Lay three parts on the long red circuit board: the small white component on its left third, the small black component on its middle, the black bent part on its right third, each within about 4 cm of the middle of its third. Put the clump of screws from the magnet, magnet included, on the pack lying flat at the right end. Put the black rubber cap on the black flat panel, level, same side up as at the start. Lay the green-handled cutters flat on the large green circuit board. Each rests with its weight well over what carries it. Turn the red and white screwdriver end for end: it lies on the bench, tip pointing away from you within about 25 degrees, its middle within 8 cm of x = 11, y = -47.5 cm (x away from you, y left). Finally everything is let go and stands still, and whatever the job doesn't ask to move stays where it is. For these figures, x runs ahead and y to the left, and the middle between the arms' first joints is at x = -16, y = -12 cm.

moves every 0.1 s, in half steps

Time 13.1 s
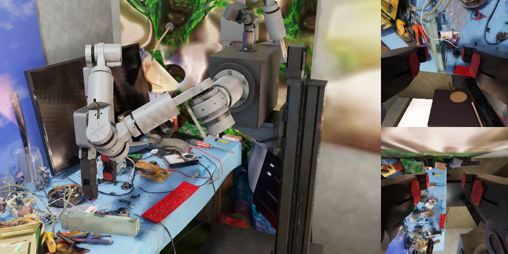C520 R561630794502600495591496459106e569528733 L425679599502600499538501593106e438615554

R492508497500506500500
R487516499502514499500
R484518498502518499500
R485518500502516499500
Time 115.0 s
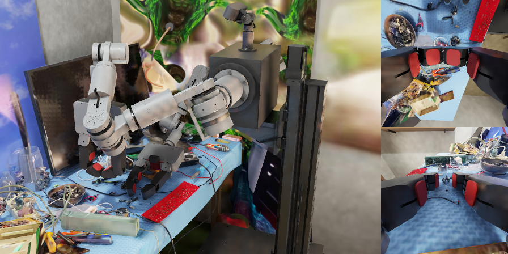C520 R449711646463527411408500539059e515621767 L427679608500600500592500462000e436607554

R502502499500500500518
R500500500
R500500500500500500512
hold
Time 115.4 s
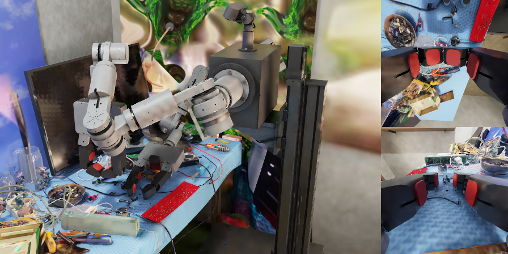C520 R450711646463527411408500539060e515621767 L427679608500600500592500462000e436607554

R500500500500500500508
hold
hold
R500500500500500500520
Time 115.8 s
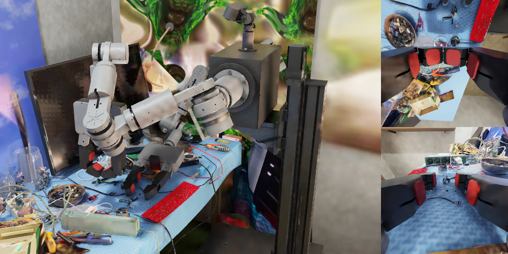C520 R450711646463527411408500539061e515621767 L427679608500600500592500462000e436607554

hold
R500498500500500500510
R500500500500500500506
hold
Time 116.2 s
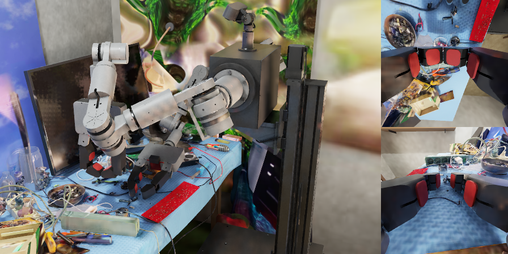C520 R450711646463527411408500539055e515621767 L427679608500600500592500462000e436607554

R500502500500500500515
hold
R500498500500500500507
R500500500500500500512
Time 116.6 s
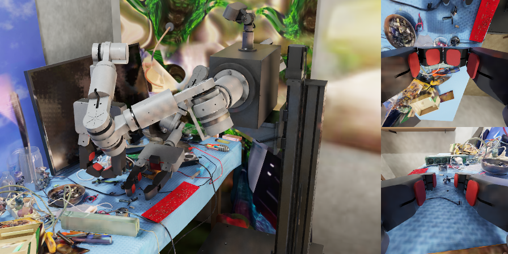C520 R450711646463527411408500539054e515621767 L427679608500600500592500462000e436607554

hold
R500500500500500500521
hold
R500500500500500500509
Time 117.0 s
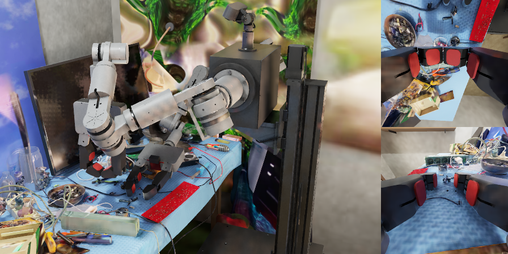C520 R450711646463527411408500539065e515621767 L427679608500600500592500462000e436607554

R500500500500500500512
hold
R500500500500500500518
hold
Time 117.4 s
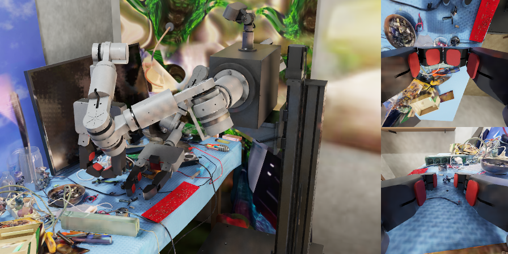C520 R450711646463527411408500539056e515621767 L427679608500600500592500462000e436607554

R500500500500500500506
R500500500500500500517
hold
R500500500500500500514
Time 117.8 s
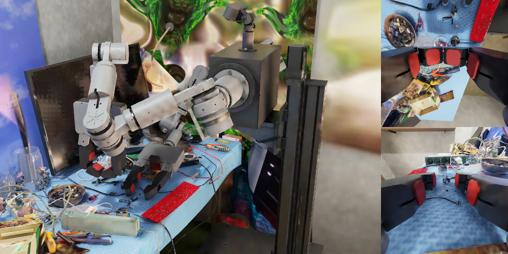C520 R450711646463527411408500539067e515621767 L427679608500600500592500462000e436607554

hold
hold
R500500500500500500520
hold
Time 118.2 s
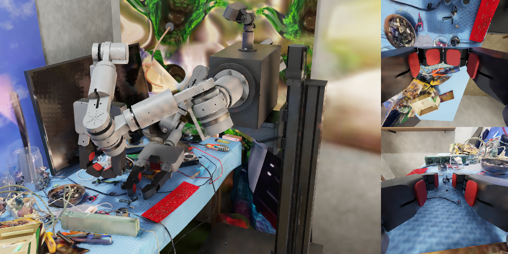C520 R449711646463527411408500539058e515621767 L427679608500600500592500462000e436607554

R500500500500500500511
R500500500500500500506
hold
R500502500500500500515
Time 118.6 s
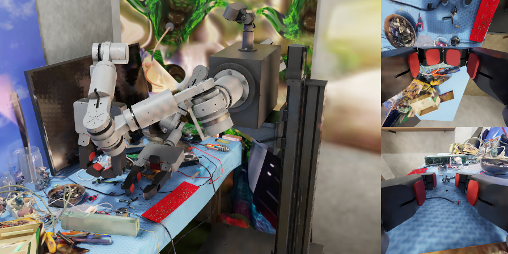C520 R449711646463527411408500539069e515621767 L427679608500600500592500462000e436607554

hold
R500500500500500500506
hold
hold
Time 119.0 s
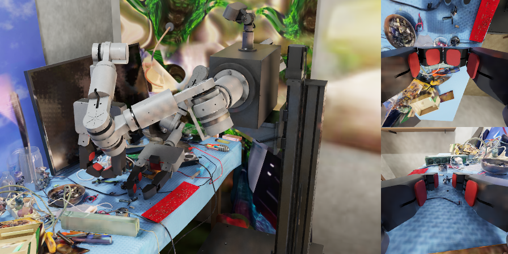C520 R450711646463527411408500539051e515622766 L427679608500600500592500462000e436607554

R500500500500500500515
hold
R500500500500500500512
hold
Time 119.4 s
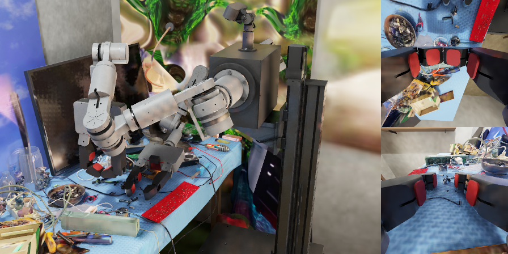C520 R450711646463527411408500539053e515622766 L427679608500600500592500462000e436607554

hold
R500500500500500500522
hold
R500500500500500500514
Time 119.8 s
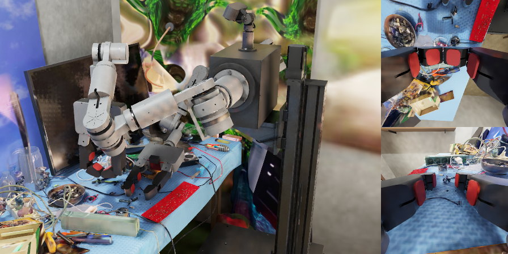C520 R450711646463527411408500539066e515622766 L427679608500600500592500462000e436607554

hold
hold
R500500500500500500517
hold
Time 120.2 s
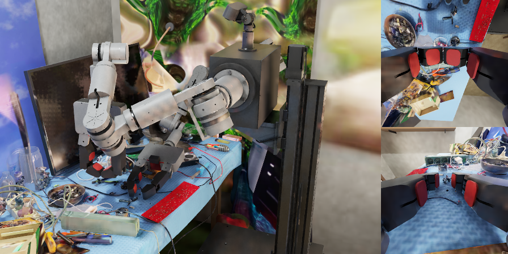C520 R450711646463527411408500539047e515622766 L427679608500600500592500462000e436607554

R500500500500500500515
hold
hold
R500500500500500500516
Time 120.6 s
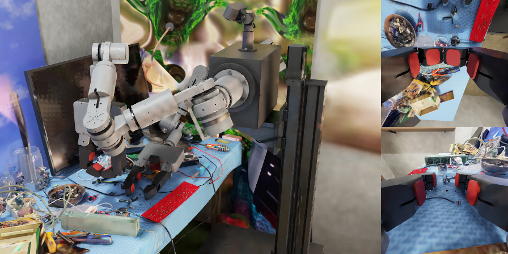C520 R449711646463527411408500539059e515622767 L427679608500600500592500462000e436607554

hold
R500500500500500500512
R500500500500500500505
hold
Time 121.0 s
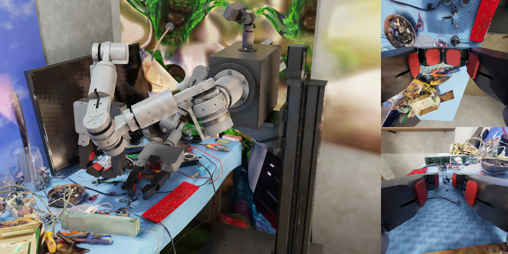C520 R449711646463527411408500539059e515622767 L427679608500600500592500462000e436607554

R500500500500500500516
hold
R500498500500500500512
hold
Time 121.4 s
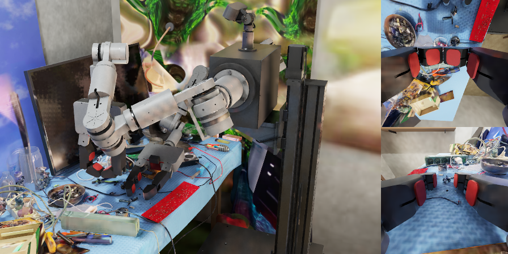C520 R450711646463527411408500539057e515621767 L427679608500600500592500462000e436607554

R500502500500500500505
R500502500500500500516
hold
R498498501500500500513
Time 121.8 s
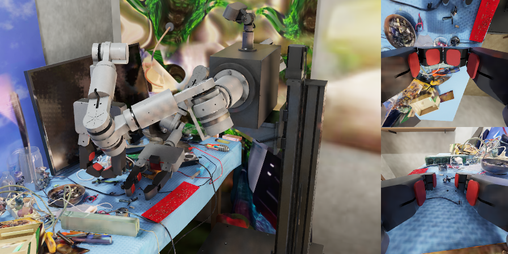C520 R450711646463527411408500539063e515622767 L427679608500600500592500462000e436607554

hold
R500500500500500500506
R500502500500500500511
hold
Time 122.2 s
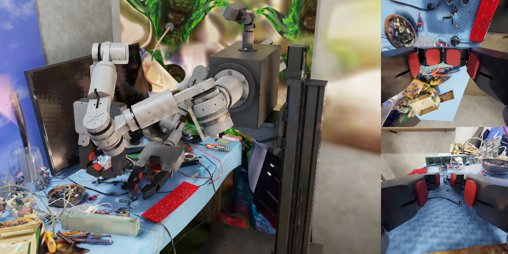C520 R450711646463527411408500538055e515622766 L427679608500600500592500462000e436607554

R500500500500500500516
hold
R500500500500500500510
hold
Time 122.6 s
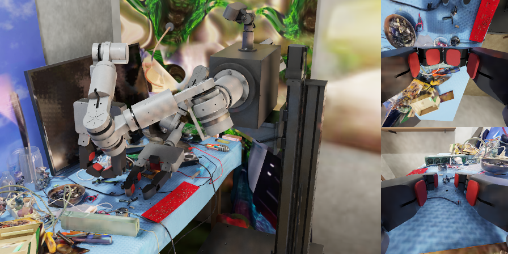C520 R449711646463527411408500539060e515622766 L427679608500600500592500462000e436607554

R498500501500500500505
R500500500500500500511
hold
R500500500500500500514
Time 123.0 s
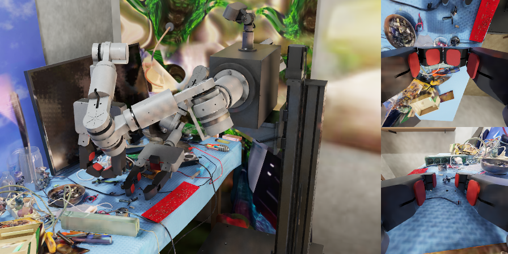C520 R450711646463527411408500539068e515622766 L427679608500600500592500462000e436607554

hold
R500498500500500500509
R500500500500500500508
hold
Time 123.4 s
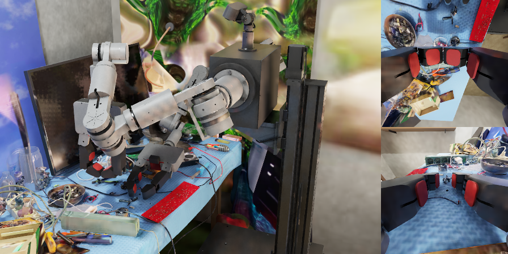C520 R450711646463527411408500538058e515621766 L427679608500600500592500462000e436607554

R500500500500500500518
hold
R500500500500500500513
hold
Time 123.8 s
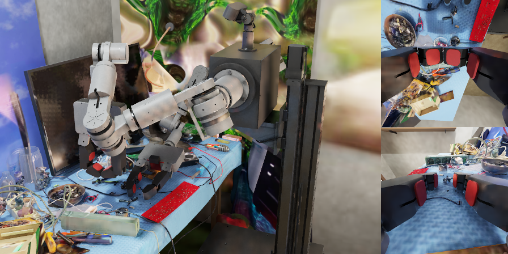C520 R450711646463527411408500538058e515622766 L427679608500600500592500462000e436607554

R500498500500500500507
R500500500500500500511
hold
R500500500500500500512
